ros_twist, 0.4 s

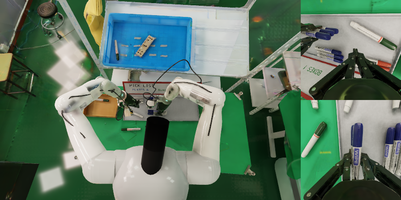R 350 -49 46, -12 21 -97, 99 0 -12, 17. L 393 92 75, 1 -37 -93, -4 93 -37, 0. Camera 32 10 1247, 33 -1 -94, 1 -100 1

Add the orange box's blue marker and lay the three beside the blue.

right_twist: {linear: {x: 0.008, y: -0.002, z: -0.044}, angular: {x: 0.00, y: 0.00, z: 0.00}}
right_gripper: {position: 0.000}
left_twist: {linear: {x: 0.000, y: 0.000, z: 0.000}, angular: {x: 0.00, y: 0.00, z: 0.00}}
left_gripper: {position: 0.000}
